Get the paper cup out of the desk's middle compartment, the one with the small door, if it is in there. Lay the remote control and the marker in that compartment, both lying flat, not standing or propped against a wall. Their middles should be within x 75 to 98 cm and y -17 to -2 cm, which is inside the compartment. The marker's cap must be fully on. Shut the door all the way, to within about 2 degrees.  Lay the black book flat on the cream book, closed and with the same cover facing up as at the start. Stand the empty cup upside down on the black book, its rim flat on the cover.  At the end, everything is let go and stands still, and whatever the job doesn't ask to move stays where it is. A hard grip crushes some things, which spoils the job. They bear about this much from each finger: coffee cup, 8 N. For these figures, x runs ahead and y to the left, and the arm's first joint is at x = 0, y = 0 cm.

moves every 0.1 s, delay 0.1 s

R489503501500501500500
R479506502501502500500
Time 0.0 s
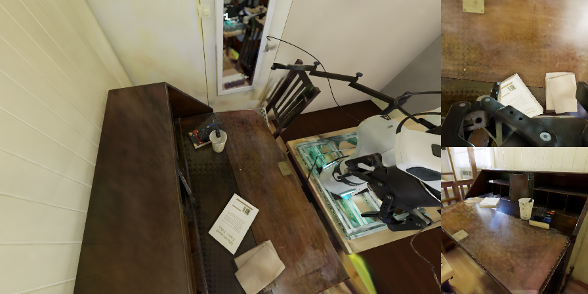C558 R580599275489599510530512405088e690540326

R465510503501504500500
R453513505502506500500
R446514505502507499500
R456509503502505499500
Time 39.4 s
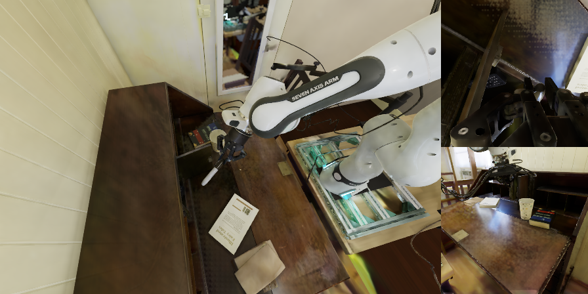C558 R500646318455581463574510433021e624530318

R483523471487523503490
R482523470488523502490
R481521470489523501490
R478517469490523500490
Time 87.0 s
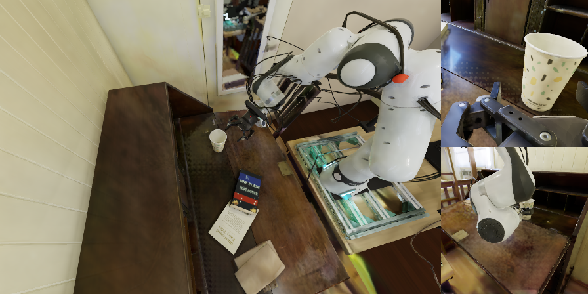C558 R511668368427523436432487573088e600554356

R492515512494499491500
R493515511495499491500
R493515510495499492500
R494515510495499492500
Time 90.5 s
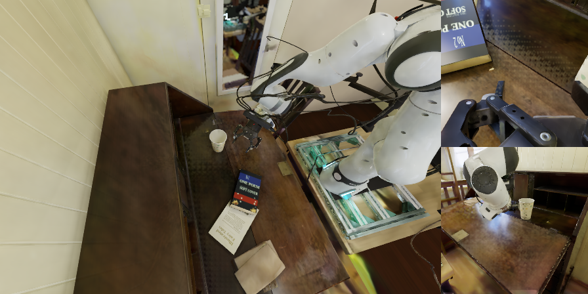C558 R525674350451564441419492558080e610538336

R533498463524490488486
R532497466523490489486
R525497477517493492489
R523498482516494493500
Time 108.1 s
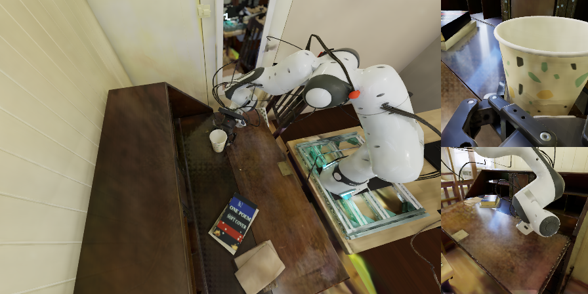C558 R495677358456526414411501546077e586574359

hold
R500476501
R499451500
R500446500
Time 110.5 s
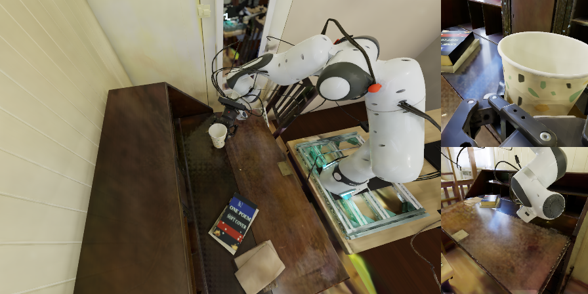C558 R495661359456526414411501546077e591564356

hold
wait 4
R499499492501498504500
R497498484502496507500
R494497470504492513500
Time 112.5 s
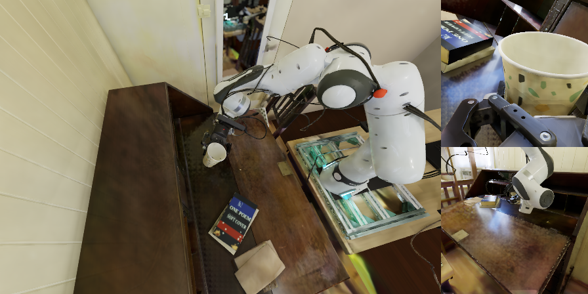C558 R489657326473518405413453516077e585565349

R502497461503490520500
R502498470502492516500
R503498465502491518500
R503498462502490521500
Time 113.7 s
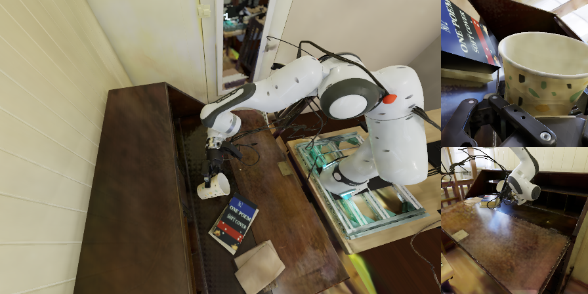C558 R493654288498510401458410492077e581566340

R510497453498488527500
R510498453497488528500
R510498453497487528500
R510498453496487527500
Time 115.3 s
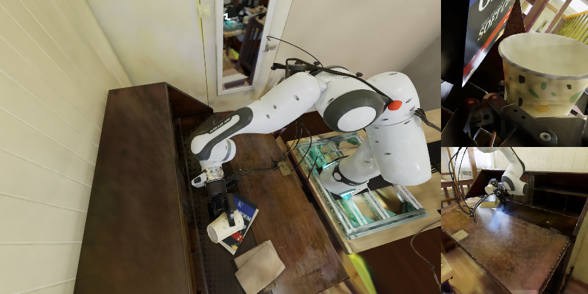C558 R506654258524507403559420509077e577569332

R519501502495500531500
R520499502495500531500
R521498502495500531500
R521498503495500531500
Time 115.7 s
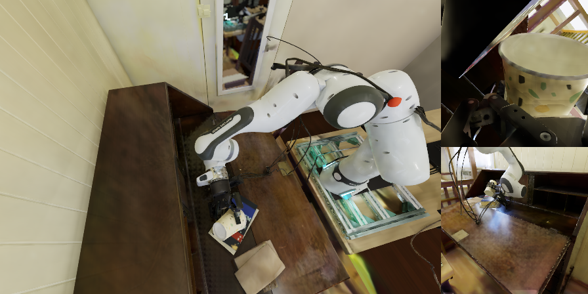C558 R510655259524505403578440516077e578568335

R521498504495500531500
R521499504495500531500
R521499504494501530500
R522499503494501530500
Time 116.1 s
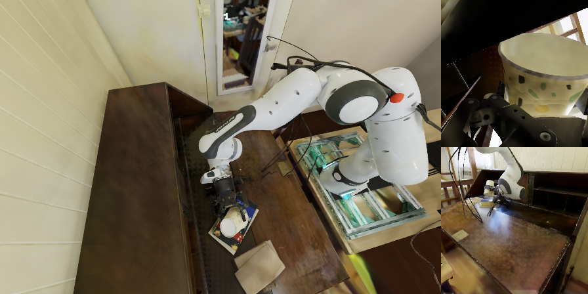C558 R514656261524503403591464521077e579567337

R521499503493501530500
R521500503493501529500
R517501504496501523500
R513502505498501517500
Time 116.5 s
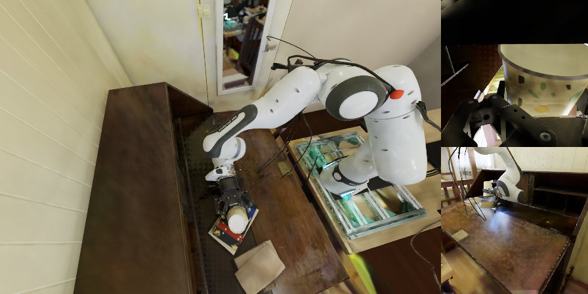C558 R518657263523500403597489522077e580566339

R510501504499500512500
R507502504500500508500
R506503504501500506500
R505504504500500505500
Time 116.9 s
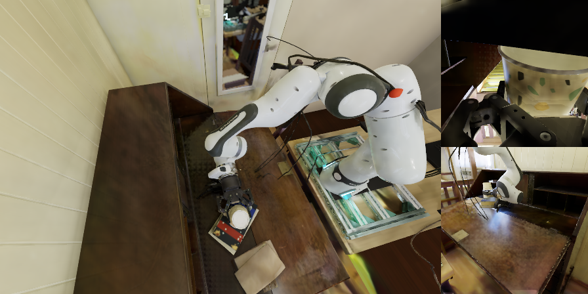C558 R519658265523501403597496523077e581566340

R504504503500501504500
R504503502500501504500
R504503500500501504500
R504502499500500504500
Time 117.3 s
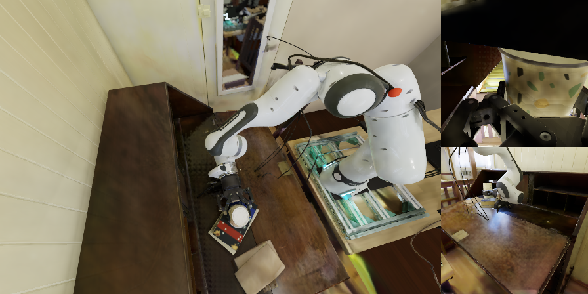C558 R519659266522501403597496522077e581566341

R504502499500500504500
R504502499500500504500
R503501499500500503500
R502501498
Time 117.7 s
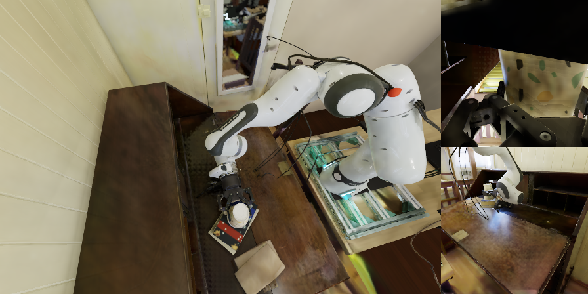C558 R520659266523501403597499523077e581566341

hold
hold
hold
hold
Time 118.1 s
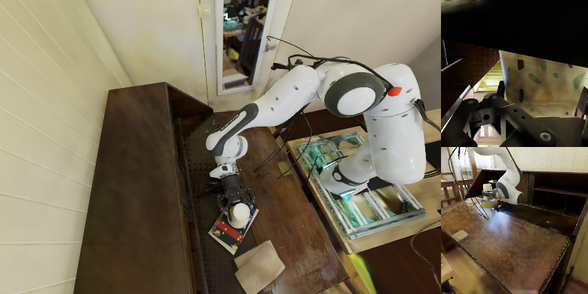C558 R520659266523501403597500523077e581566341

hold
hold
hold
R500499501501500500511
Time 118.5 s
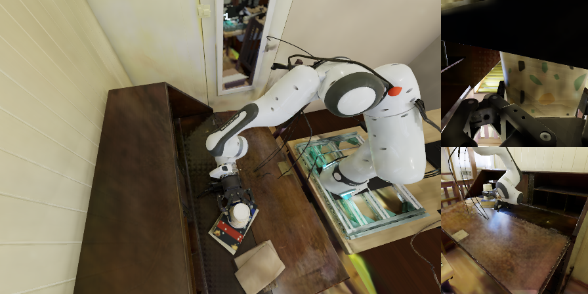C558 R520659266522502403597500522077e581566341

R500499501501500500511
R500499501501500500509
hold
hold
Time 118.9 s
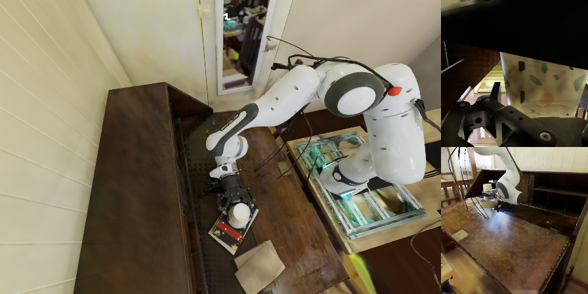C558 R520659266522502403597500522088e581566341

hold
hold
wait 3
R500498505
R498495510
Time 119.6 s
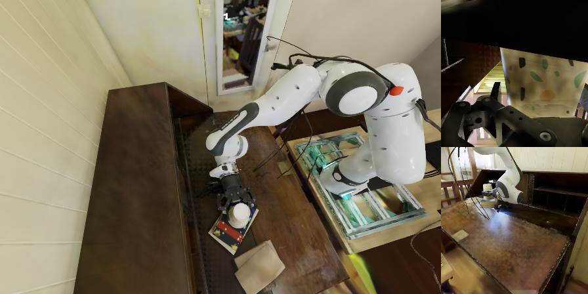C558 R520659266522502403597500522088e582566342

R496489521
R493483531
R492472538
R491462542
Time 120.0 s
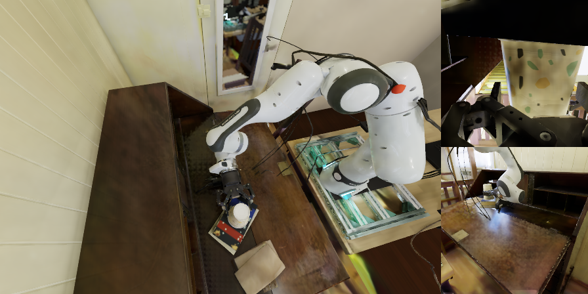C558 R518656272521504402598500521088e584564343

R490452544
R490445545
R493458532
R497473519
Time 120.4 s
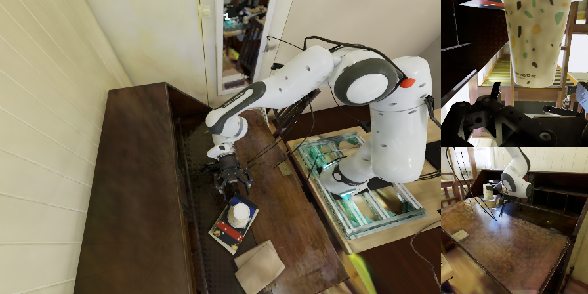C558 R515643285520504402598500520088e588560346

R500488507498498499500
R501496500497498499500
R501498499496498499500
R501498499496498499500
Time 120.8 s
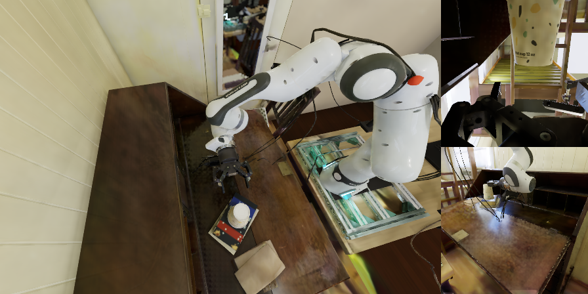C558 R515641286520505402598500520088e590558346

R500499500497498499500
R498501501
R496501501
R495500501
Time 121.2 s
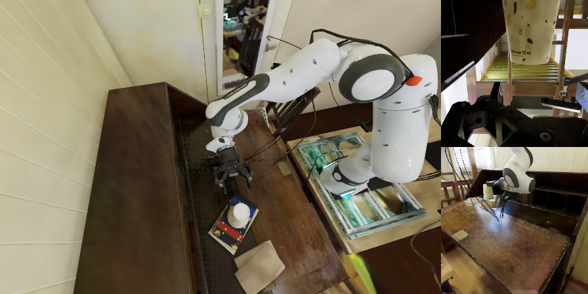C558 R516640286522503403598499522088e589558346

R496500501
R497499501
hold
hold
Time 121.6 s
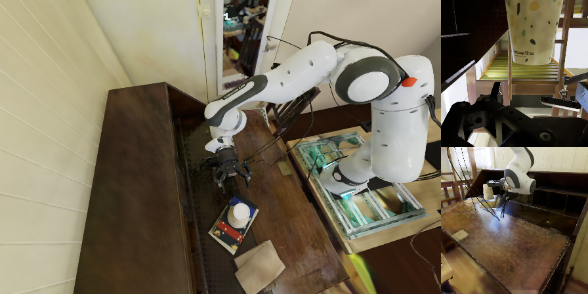C558 R515641286522502403597500522088e588560346

hold
hold
hold
hold
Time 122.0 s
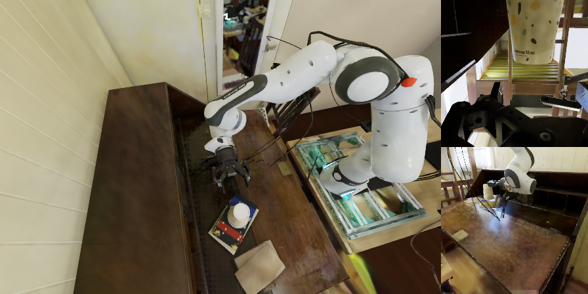C558 R515640287522502403597500522088e588560346

hold
hold
hold
hold
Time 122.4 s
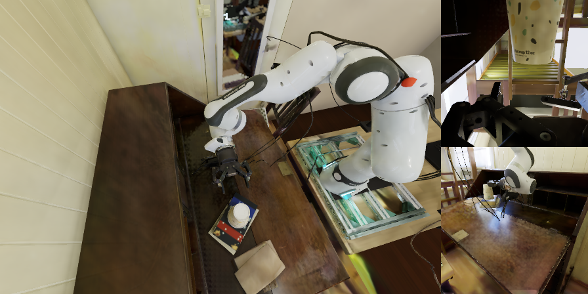C558 R515640287522502403597500522088e588560346

hold
hold
hold
hold
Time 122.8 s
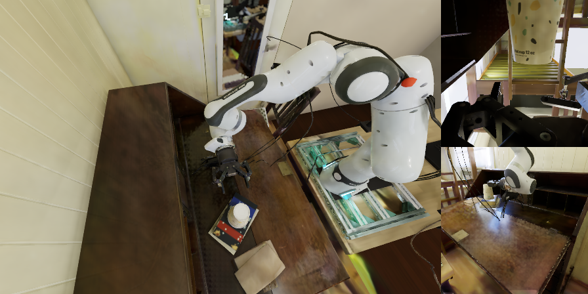C558 R515640287522502403597500522088e588560346

done
